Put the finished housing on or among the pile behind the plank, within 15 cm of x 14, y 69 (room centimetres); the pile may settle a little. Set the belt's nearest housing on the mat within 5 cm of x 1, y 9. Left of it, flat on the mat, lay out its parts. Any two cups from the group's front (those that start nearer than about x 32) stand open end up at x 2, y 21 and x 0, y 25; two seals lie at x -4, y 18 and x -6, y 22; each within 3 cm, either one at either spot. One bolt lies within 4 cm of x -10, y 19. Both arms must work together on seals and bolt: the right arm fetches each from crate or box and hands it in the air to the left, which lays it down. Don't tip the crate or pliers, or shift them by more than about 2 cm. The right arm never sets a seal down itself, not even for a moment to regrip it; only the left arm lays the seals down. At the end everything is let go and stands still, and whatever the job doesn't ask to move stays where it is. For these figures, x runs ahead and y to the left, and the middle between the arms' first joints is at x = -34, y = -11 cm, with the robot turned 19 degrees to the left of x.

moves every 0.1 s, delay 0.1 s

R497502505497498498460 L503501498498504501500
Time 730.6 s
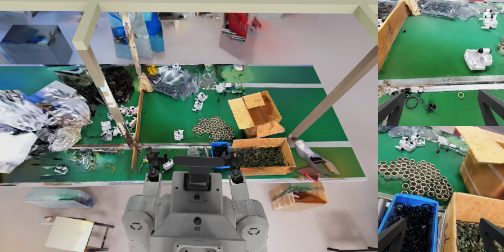C559 R577807388503538593596473508089e587811233 L455824394503536593600498498089e456812235

R495503510494496495460 L505503495495507503500
R492503518492492492461 L507503492493511504500
R492503524490491490481 L508502491492514505500
R492504526489491488500 L509504490491515506500
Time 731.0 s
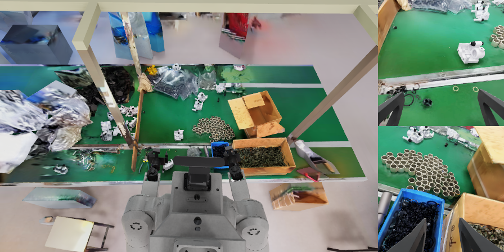C559 R573809391498548588593470519037e593812241 L458824392511542590599500487089e450812235

R492502527490490488500 L509505490490515507500
R492502527490490488500 L509504490490516506500
R495503527489491488500e422528541 L508503491491516506500
R488509527485491489500e410529545 L507501492492515507500
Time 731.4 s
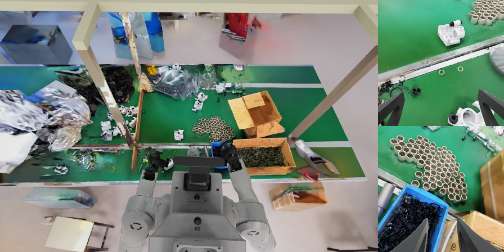C559 R570810400494559581584460535035e602814258 L463826387526556579594503466089e434810238

R477515528480488489500e426522559 L508502491491515507500
R481512534479488486500e450514573 L509502491491516506500
R482509538479487484500e473506582 L506502493491515506500
R482508539479487484500e492498585 L506502493491515506500
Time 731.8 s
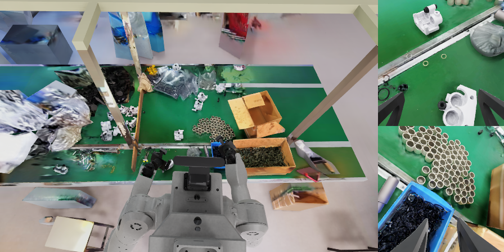C559 R566815405492571570576459550035e586819269 L468827383537567564584504447089e417807245

R481507539479486484500e504492585 L507501493491515506500e449483532
R485506539481486484500e508487583 L506502493492515506500e445478536
R487505538481486483500e507484580 L504502493492516507500
R490505538482486483500e502482577 L502502493492514507500e421450556
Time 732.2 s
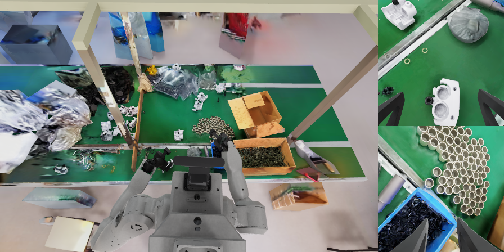C559 R559818414492585552563463569035e585818290 L473827379545575548572501431089e400802257

R489505538482486483500e494481573 L501503494492513507500e424444560
R489505537483487484500e488479569 L496504495494510507500e438451550
R488504536483487485500e542455582 L492503498496507506500e452459540
R487504534484487486500e569435589 L489503501497504505500e465467529
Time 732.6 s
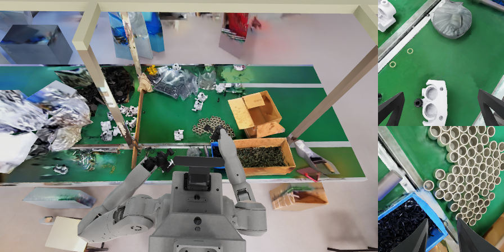C559 R554822423500594534546470584035e587813310 L477828376548579538564498423089e385792269

R493506532482487485500e575421593 L489502503499502504500e477477519
R508512534481488481500e566414594 L491500506
R512516534479487479500e553411593 L495500504
R514515528481490481500e542421579 L497502501
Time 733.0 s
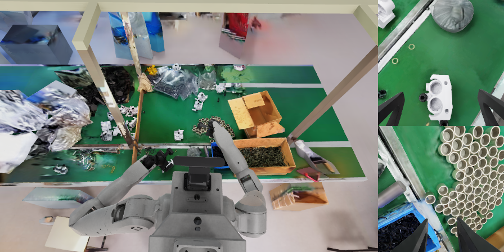C559 R546823428502597524532476592035e596803326 L474828376546582535562499421089e377784276

R518518525481490481500e532425573 L497503500e489487508
R523519523482491481500e524430565 L497502501e486484511
R527517523484493482500e518437557 L495501502
R527514521487494484500e512447547 L494498506
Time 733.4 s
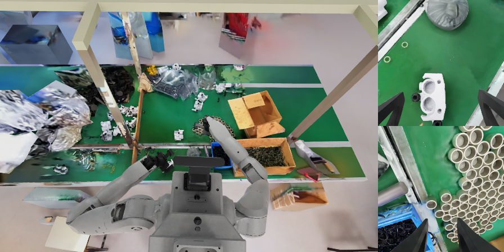C559 R542828431509599512520487597035e602791340 L475829375546582534561498421089e374781278

R525510518489495487500e507457537 Le491488509
R521507515492496489500e502467528 L503501498e488485511
R516503513495497492500e499478519
R509501510497498496500 L496496505
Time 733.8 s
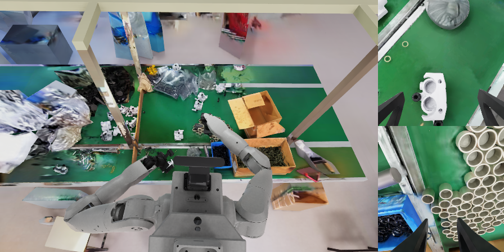C559 R548834433522598499513498599035e604779350 L475829375546582534561498421089e372779280

R504502505498498498500 Le491487510
R501502502 L501503497e491487509
Re501495503
R502500502 L497498504
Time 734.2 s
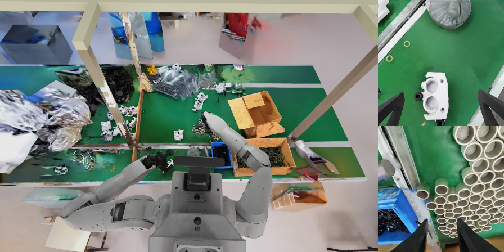C559 R549834435524597497510501599035e604777353 L474829375546582534562498421089e370776283

R504498504
R504497506 L502502497
R503499503 L501501498
R502500501
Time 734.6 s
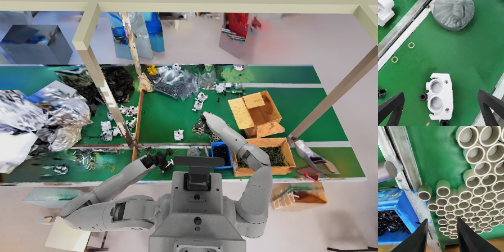C559 R548834435525597497510501600035e603776353 L474829376545582535562499421089e370775283

hold
hold
hold
hold
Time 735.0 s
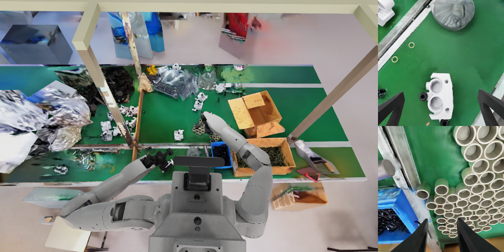C559 R549834435525597497510500599035e604776353 L474829376545582535562499421089e370775283

hold
R500503499 L499503500
R501506499 L497505501
R501508499 L496507501
R501509498e502496502 L495508501e492488508
R500510497e503495502 L495508500e491486509
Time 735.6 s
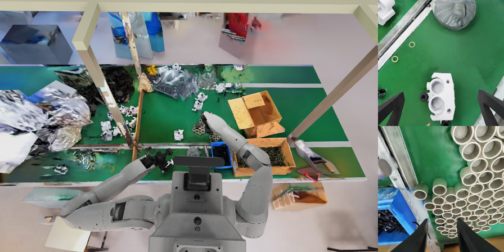C559 R549836436525597498510500600035e604776353 L473830376546582535562499422089e369774283

R502507498 L493506502
R503503503 L492503508
R502504502 L495506504
R501507500 L496507502e496492506
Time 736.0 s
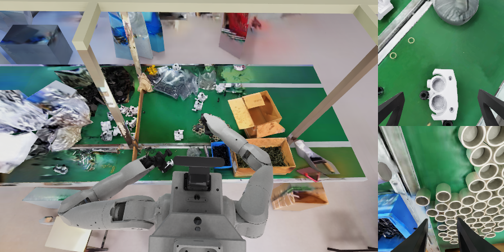C559 R550839435525597497510501600035e604776353 L472833377546582535562499422089e367771286

R500508500e501497502 L497508501e495491507
R499509498e501496503 L495506502
R500506498 L495502506
R501503502 L497505503
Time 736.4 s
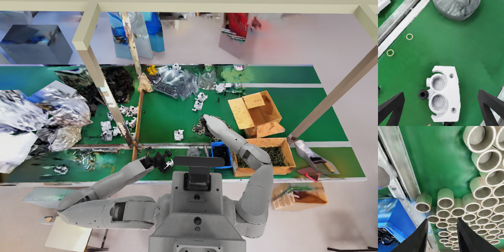C559 R550843434525597496509501600035e605775354 L471836376546582534562499421089e366769287

R501504502 L498507501
R500505500 L499507501
R499506499 L500507500e499497505
R499508499 L501508500e499497506
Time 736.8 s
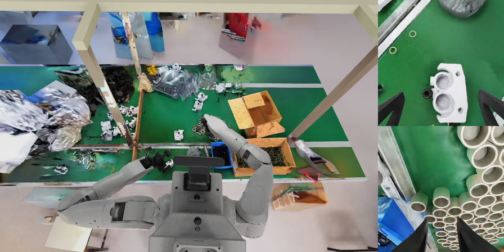C559 R551843435525597497510500599035e605775354 L470838377545582535562499422089e366769287

R498508499e499498502 L500505502
R496509498e498497503 L497504505
R498507499 L499506503
R499503502 L500507501
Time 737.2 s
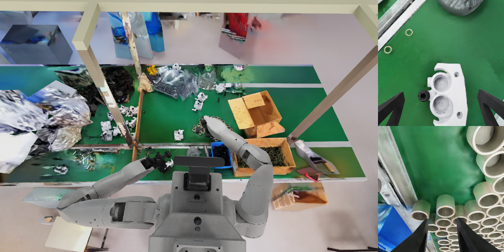C559 R551847434525597496510501600035e604775354 L470840377546582535562499421089e366769289

R498505501 L501508500
R497507500 L502507500e500500504
R496506499 L501507500e500499504
R497508497 L500505502
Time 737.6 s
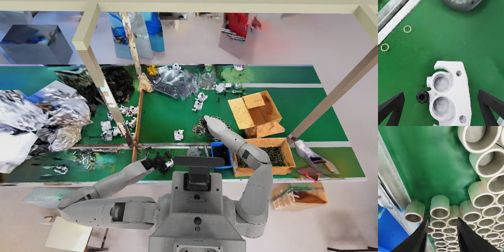C559 R552848435526597497511500599035e604776354 L470843377546582535562499421089e367769289

R497509498 L498505504
R497508499 L499506502
R497508498 L500507501
R497509498 L502508500
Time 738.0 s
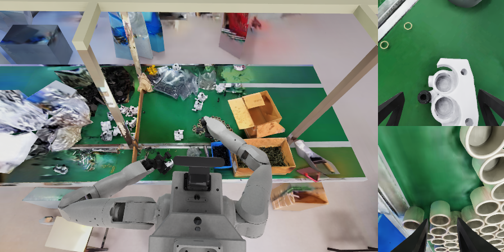C559 R551851435526597498511500599035e603777353 L469846377545582535562499422089e367769289

R498509497 L503507500
R498506497 L502507500
R497502498 L502507500
R497500499 L502507500e501501504
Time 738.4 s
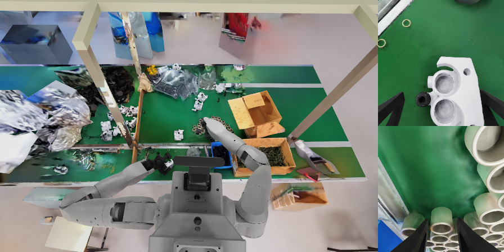C559 R551853435526597497511500599035e602778353 L470848377545582535562500422089e367770289

R497501499 L502505499e500500504
R498501499
L499498504
L499498503
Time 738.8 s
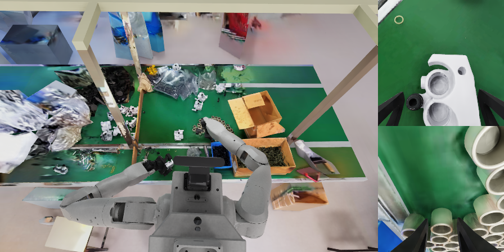C559 R551853435525597497510500599035e602778353 L471850376546582534561499421089e368771290

L499499503
L499499502
hold
hold
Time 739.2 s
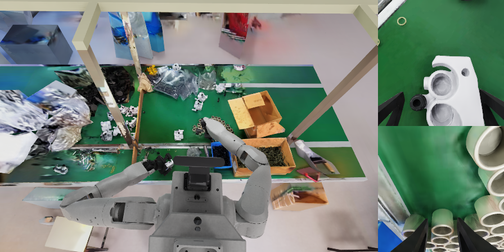C559 R551853435525597497510500599035e602778353 L470850377546582535562499421089e368771290

hold
R500500500500500500482 L500500500500501500460
R500500500500500500482 L500500500500501500460
R500500500500500500490 L500500500500500500460
R500500500500500500494 L500501499500500500460
